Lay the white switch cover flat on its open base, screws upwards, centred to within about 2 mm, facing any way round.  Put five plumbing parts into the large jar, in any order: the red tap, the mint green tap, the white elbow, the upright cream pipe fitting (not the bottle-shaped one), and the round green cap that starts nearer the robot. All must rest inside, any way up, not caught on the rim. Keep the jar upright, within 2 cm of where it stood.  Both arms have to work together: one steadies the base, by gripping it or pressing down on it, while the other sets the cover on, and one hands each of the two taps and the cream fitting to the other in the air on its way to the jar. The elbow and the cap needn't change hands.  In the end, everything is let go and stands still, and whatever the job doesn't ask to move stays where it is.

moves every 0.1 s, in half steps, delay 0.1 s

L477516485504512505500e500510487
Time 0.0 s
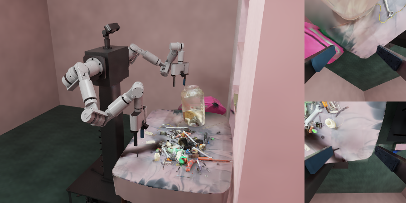C520 R481689592500600500468500405094e429649578 L557664787497600500413497450094e536628830

R504496499 L423558454510544515500e493540453
R504496499 L362590428512576527500e482568419
L327594426513590534500e470580402
L334574440509586531500e464570409
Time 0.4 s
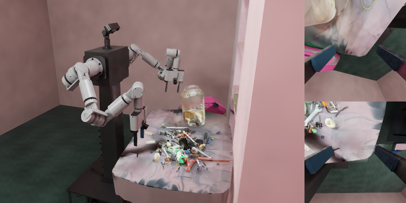C520 R481689592500600500468500405094e429649578 L537677776485598511402487489094e534636820

L391544466503556520500e471546440
L458516486501520508500e486520475
L495504498
hold
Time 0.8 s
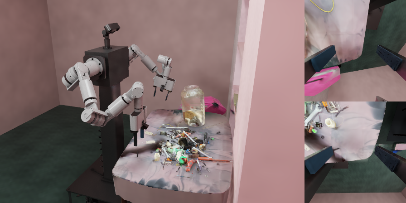C520 R481689592500600500468500405094e429649578 L517685769478595520406474523094e529645808

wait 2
L496508489498498501500e496506495
L484530457493500503500e485520484
L471554417485502506500e474534469
L459574385476504505500e459546460
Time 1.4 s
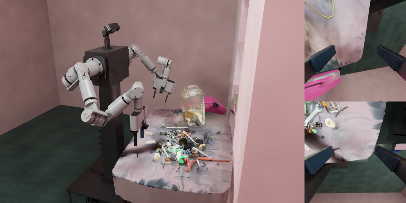C520 R481689592500600500468500405094e429649578 L515689763477596516407473524094e527648806

L452586362471508502500e446556452
L448590351468510501500e437556447
L445586343466512496500e430554445
L447574349467514491500e427548448
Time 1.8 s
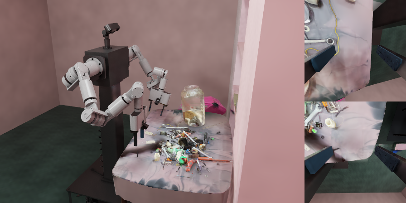C520 R481689592500600500468500405094e429649578 L505708733476597496409479536094e515658796

L452558362468516489500e429540452
L458542383472514489500e437530462
L469528411479510491500e453520471
L480514448487506494500e470512483
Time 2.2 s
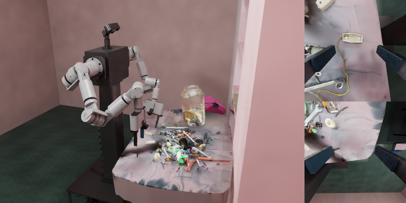C520 R481689592500600500468500405094e429649578 L495719705482596477413496549094e502666787

L493504481495502498500e490504495
hold
hold
hold
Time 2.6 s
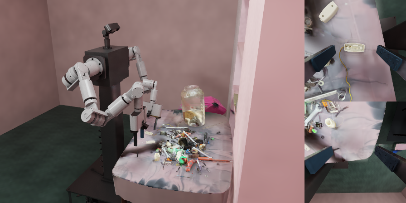C520 R481689592500600500468500405094e429649579 L493720700484595473414500551094e499668785

hold
R500502500e500500500
R502504506502494499500e501502502
R504508511504488500500e502502506
R508510516505484502500e505504507
R511512524507478502500e506504511
R513516529508472499500e505508513
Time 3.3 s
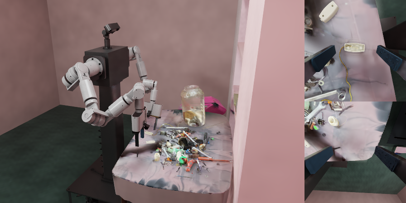C520 R482690594499600503477503403094e430649580 L494720700484595473414500551094e499668785

R515520533510470498500e505510513
R517520539513466500500e507508514
R514522544515462499500e509508518
R515524546514460497500e510510520
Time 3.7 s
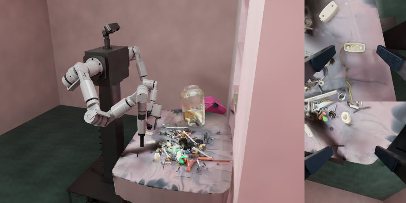C520 R485694602498599511502511401094e432651583 L494720700484595473414500551094e499668785

R516526549514458497500e510510520
R518526553518456496500e510510522
R517526556517454494500e509512524
R515526558516454492500e509512524
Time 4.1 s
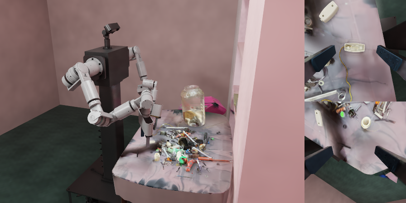C520 R489700613496597522536522409094e434653587 L494720700484595473414500551094e499668785

R514526561520452490500e509512524
R513526563519452489500e510512526
R513526563519454489500e510510526
R511526562518454487500e510510526
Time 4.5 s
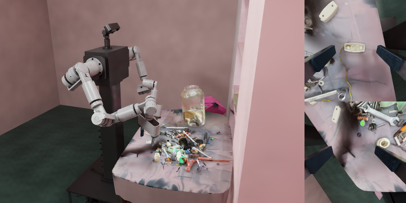C520 R492705626493594534568529433094e436656593 L494720700484595473414500551094e499668785

R509526563518456487500e508510527
R509524563518458487500e510508526
R508522561518460485500e507508525
R507520559519460482500e507508525
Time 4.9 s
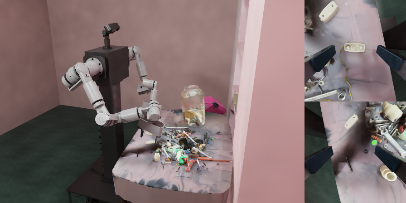C520 R494711639490589544589528465094e438657598 L494720700484595473414500551094e499668785

R505520558517462483500e505508526
R503520554515466484500e507506525
R504518552516468485500e506506521
R501516549514472486500e506504521
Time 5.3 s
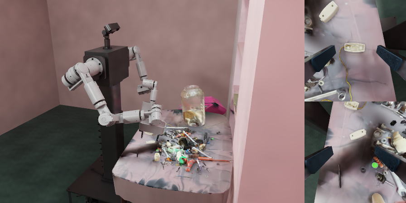C520 R495715652487585552598518495094e439659604 L494720700484595473414500551094e499668785

R501514542513476484500e503506518
R500512539512478487500e504504516
R499512532509480490500e506502515
R502508527507484491500e506502515
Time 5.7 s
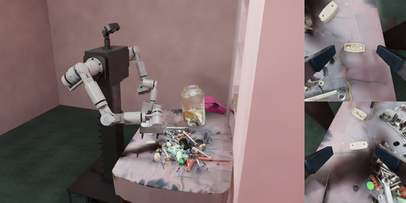C520 R495718661485581557599507516094e440660607 L494720700484595473414500551094e499668785

R500506522505488492500e502502510
R499506515504490494500e500502506
R499504509503494497500e501500504
R500502504e501500502
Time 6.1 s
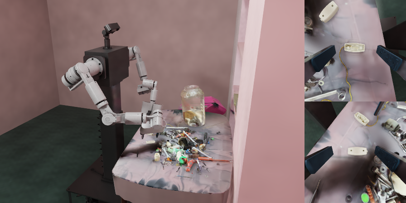C520 R495720665484579559597501525094e441660609 L494720700484595473414500551094e499668785

hold
hold
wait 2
R503506501500502500477 L501506502500502500478
R503512503500502500477 L503512503500502500478
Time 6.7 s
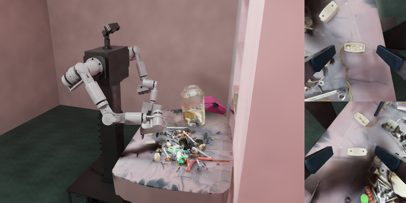C520 R495720665485579559597500525089e441660610 L494720700484595473414500551090e499668785

R501512504500502500487 L503514503500502500488
R501510504 L503514503e476514498
R501510504 L503512501e471514496
R503510503 L498510501
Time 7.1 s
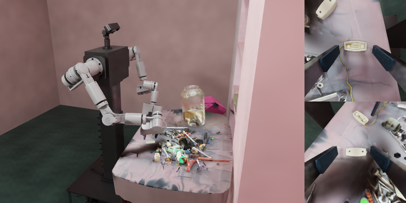C520 R496722666485579560597500524073e440661610 L495723701484595474415500553075e497669785

R503510501 L501508502
R501508502 L503508503500502500500
R501506502 L503508503
R501506502 L501506502e486506497
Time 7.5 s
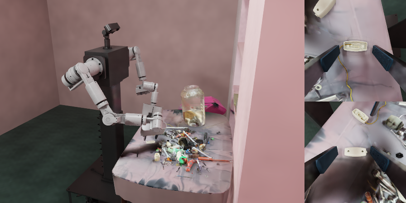C520 R496724666485579560597500524072e441661611 L495725701484595474415500553074e495670785

R501506502500502500500 L501504502e483508496
R503506501 L500506500
R500504500 L500506500500502500500
R500504500 L501504502
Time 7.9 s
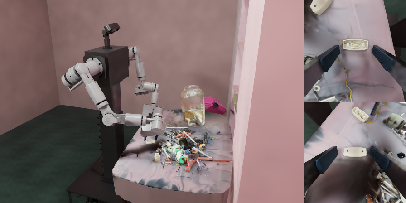C520 R496725667486579560597500523072e440661612 L495726702483595474415500553074e494671785

R503504501 L501504502
R501504502 L501504502
R501504502 L501504502
R500504500 L502504499
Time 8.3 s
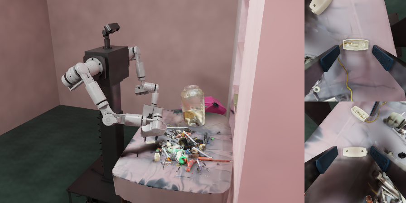C520 R496726667486579560597500523072e441661612 L495727701483595474416500554074e494671786

R500504500 L502506499
R503504501 L501506502
R503504501 L501504502500502500500
R501504502500502500500 L501504502e490504497
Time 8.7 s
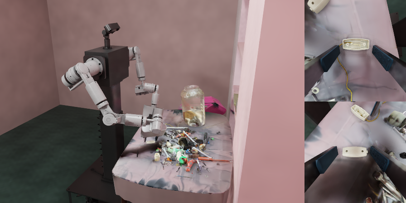C520 R496727667486579560597500523072e441661612 L496728702483595474416500554074e493671786

Le488504496
hold
hold
hold
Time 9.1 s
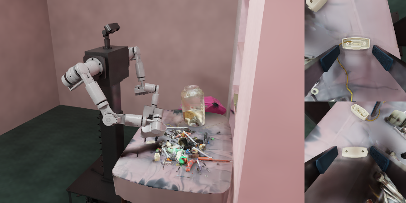C520 R496727667486579560597500523072e440661612 L496729702483595474416500555074e492672786

hold
R501502497 L500502500
R503504497 L500504500
R504502499 L501504502
R502502499 L503504501
R501502497 L503504501
R501502497 L501504502
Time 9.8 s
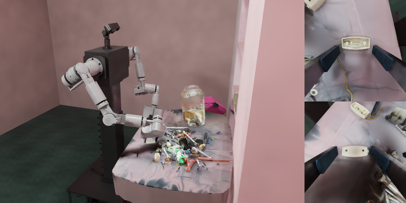C520 R496728667486579560597501522072e441661612 L496729702483595474416500555074e492672786

R501504497 L500504500
R499504498 L500504500
R499504498
R499504498 L500504500
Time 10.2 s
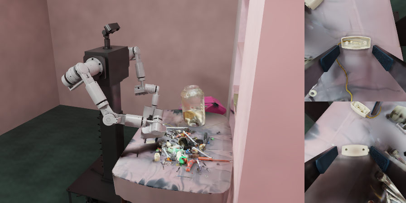C520 R496729667486579560597501523072e441661612 L496730702483595474416500555074e492672786

R499504498 L500504500
R500504500
R500502500500502500495 L500502500500500500495
R500500500500502500495 L500502500500500500495
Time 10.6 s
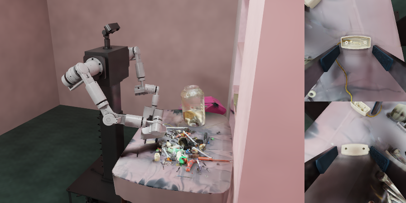C520 R496730666486579560597501522071e441661612 L496731702483595474416500555073e492672786

R500500500500500500495 L500500500500500500495
R500500500500500500495 L500500500500500500495
R500500500500500500495 L500500500500500500495
R500500500500500500495 L500500500500500500495
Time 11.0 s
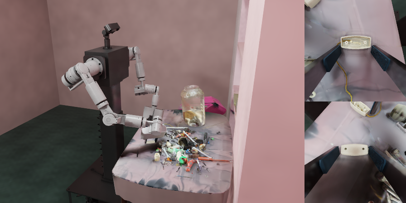C520 R496730667486579560597500522064e441661612 L496731702483595474416500555067e492672786

R500500500500500500495 L500500500500500500495
R500500500500500500495 L500500500500500500495
R500500500500500500495 L500500500500500500495
R500500500500500500495 L500500500500500500495
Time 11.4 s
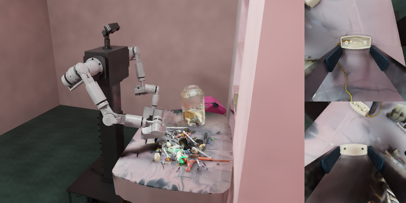C520 R496730667486579560597500522060e441661612 L496731702483595474416500555061e492672786

R500500500500500500495 L500500500500500500495
R500500500500500500509 L500500500500500500495
L500500500500500500495
L500500500500500500509
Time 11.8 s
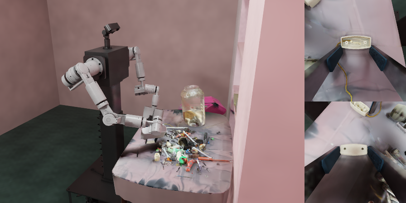C520 R496730667486579560597500522060e441661612 L496731702483595474416500555060e492672786

hold
hold
hold
R500488500500500500490
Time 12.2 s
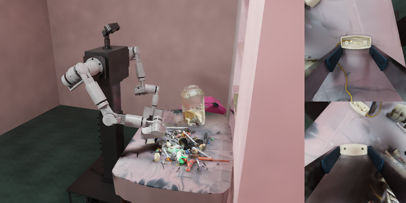C520 R496730667486579560597500522060e441661612 L496731702483595474416500555061e492672786

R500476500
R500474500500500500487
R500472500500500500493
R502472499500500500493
